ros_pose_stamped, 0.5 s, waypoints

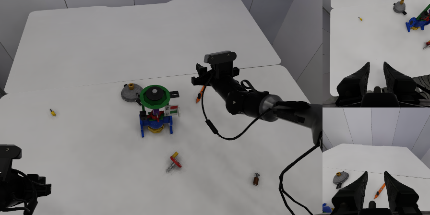R 539 -155 191, 94 16 -29, 17 -98 1, 40. L 219 318 174, 49 -5 -87, -11 -99 0, 34. Camera 14 44 688, 60 -6 -80, -10 -99 0
right_pose: {position: {x: 0.5387, y: -0.1547, z: 0.1906}, orientation: {x: -0.800, y: -0.072, z: -0.593, w: 0.049}}
right_gripper: {position: 0.0400}
left_pose: {position: {x: 0.2192, y: 0.3176, z: 0.1735}, orientation: {x: 0.965, y: -0.052, z: 0.257, w: 0.013}}
left_gripper: {position: 0.0335}

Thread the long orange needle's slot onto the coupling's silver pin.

right_pose: {position: {x: 0.5389, y: -0.1658, z: 0.0482}, orientation: {x: -0.883, y: -0.095, z: -0.457, w: 0.055}}
right_gripper: {position: 0.0414}
left_pose: {position: {x: 0.2193, y: 0.3173, z: 0.1735}, orientation: {x: 0.965, y: -0.053, z: 0.257, w: 0.014}}
left_gripper: {position: 0.0336}
